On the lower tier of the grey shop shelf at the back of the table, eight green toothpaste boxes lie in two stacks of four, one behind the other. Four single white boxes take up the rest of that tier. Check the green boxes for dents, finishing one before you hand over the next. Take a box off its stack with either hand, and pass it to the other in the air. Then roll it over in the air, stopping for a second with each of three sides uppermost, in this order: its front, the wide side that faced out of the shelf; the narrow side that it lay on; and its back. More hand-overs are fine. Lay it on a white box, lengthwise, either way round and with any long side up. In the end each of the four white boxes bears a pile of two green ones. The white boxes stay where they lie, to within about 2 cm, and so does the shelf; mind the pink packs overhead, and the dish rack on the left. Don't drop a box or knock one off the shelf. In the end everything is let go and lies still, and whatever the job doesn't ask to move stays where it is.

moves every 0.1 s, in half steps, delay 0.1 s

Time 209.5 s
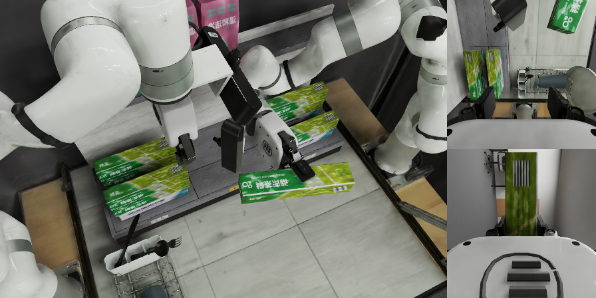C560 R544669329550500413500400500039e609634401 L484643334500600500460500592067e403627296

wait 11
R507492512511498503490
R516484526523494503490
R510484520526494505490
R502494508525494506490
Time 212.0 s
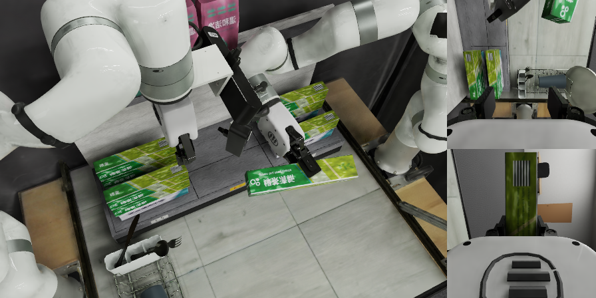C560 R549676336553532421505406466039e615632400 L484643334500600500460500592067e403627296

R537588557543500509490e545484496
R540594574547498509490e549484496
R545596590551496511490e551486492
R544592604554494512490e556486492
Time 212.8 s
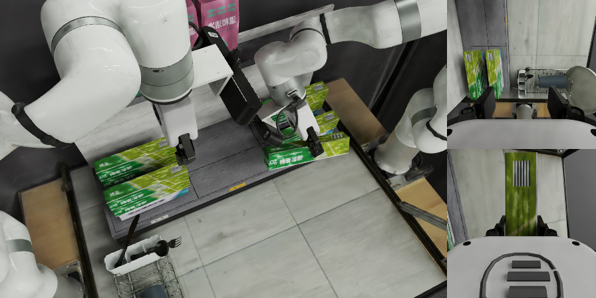C560 R565713380545585474526460412039e636627397 L484643334500600500460500592067e403627296

R530536615543486513490e553498491
R526524604540486511490e549500491
R521516588534486510490e541502491
R517510570526488508490e535502493
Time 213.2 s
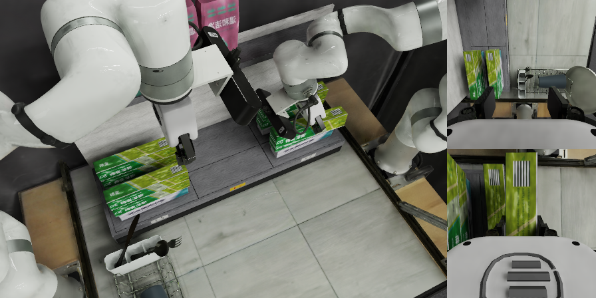C560 R569719402538592507539491408039e645627395 L484643334500600500460500592067e403627296

R514504550519492505490e525502494
R509502530511496503490e515502498
R503502510e506500499
hold
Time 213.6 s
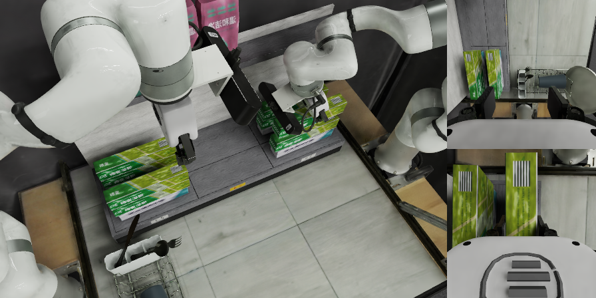C560 R571719409535592516542500409039e649627395 L484643334500600500460500592067e403627296

hold
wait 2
R501512502
R501522502
R505528501
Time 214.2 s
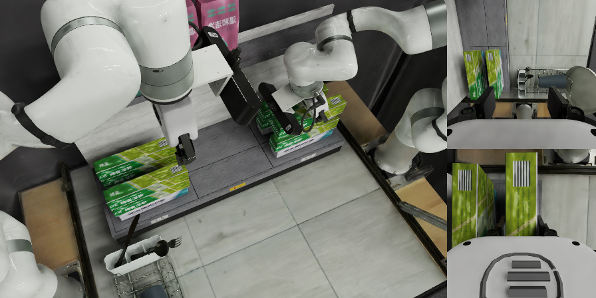C560 R571721409535592516543500409039e649627395 L484643334500600500460500592067e403627296

R503528501
R503524501
R503520501
R503514501
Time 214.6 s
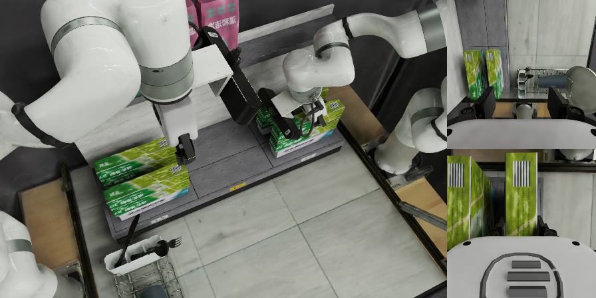C560 R571726410535592516542500409039e648627395 L484643334500600500460500592067e403627296

R503512501
R500506500500500500529
R500502500500500500529
R500500500500500500522
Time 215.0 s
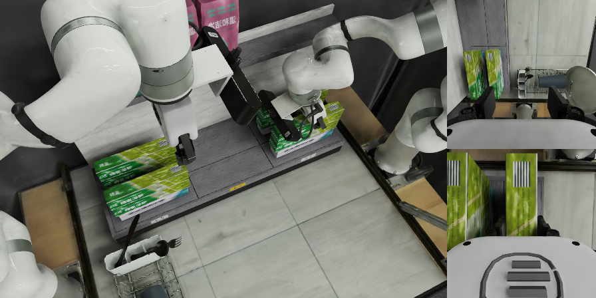C560 R571728410535592516542500409060e647627395 L484643334500600500460500592067e403627296

R500500500500500500507
hold
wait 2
R500482500
R500464500
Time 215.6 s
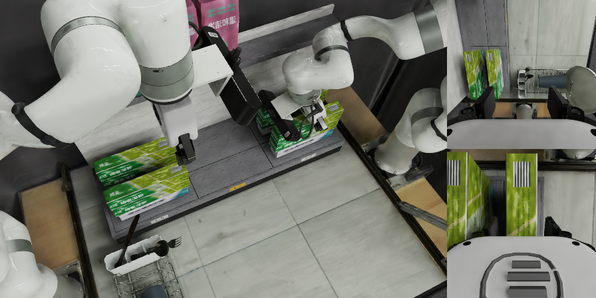C560 R572727410536592516542500409066e648627395 L484643334500600500460500592067e403627296

R497438499
R500420496
R499406494
R502404492
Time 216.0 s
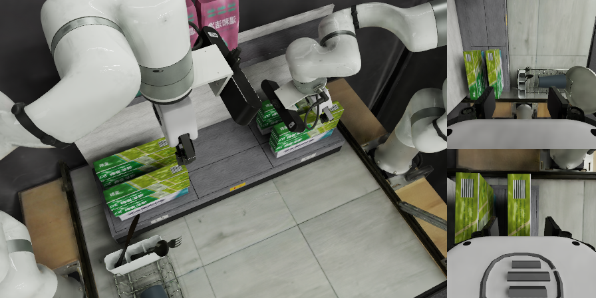C560 R573711409536592516542499409066e652627394 L484643334500600500460500592067e403627296

R509422488
R515440486
R514460489
R509472492
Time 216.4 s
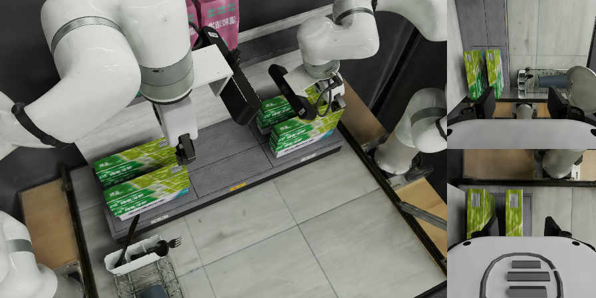C560 R576698407535592516542500409066e657628393 L484643334500600500460500592067e403627296

R505486497
R499494498
hold
hold
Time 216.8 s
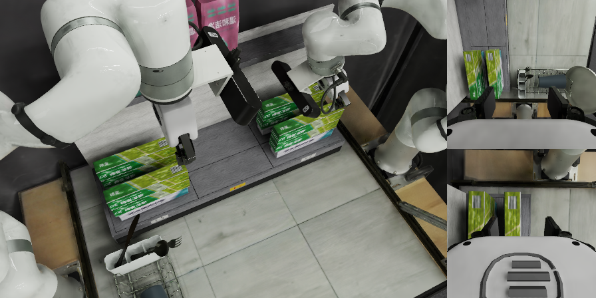C560 R577697406535592516542500409066e658628393 L484643334500600500460500592067e403627296

hold
hold
hold
hold
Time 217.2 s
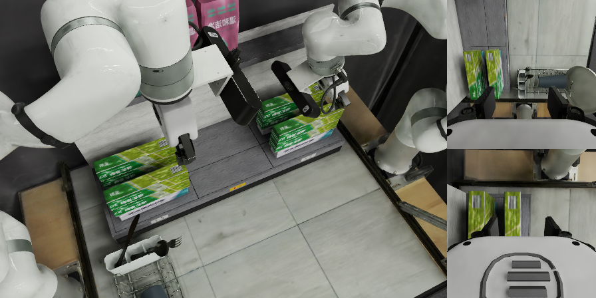C560 R577697406535592516542500409066e658628393 L484643334500600500460500592067e403627296

hold
hold
hold
hold
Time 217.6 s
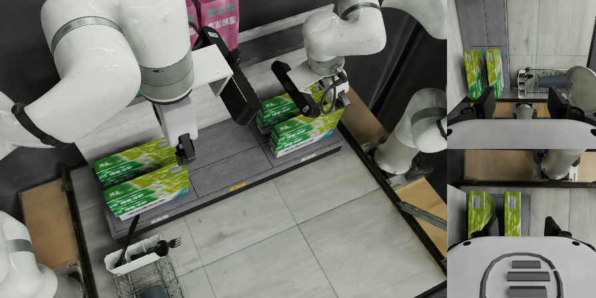C560 R577697406535592516542500409066e658628393 L484643334500600500460500592067e403627296

hold
hold
hold
hold
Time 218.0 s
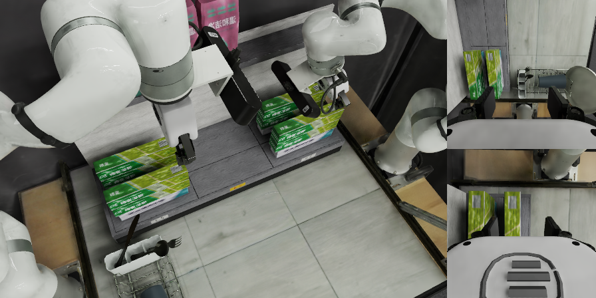C560 R577697406535592516542500409066e658628393 L484643334500600500460500592067e403627296

done
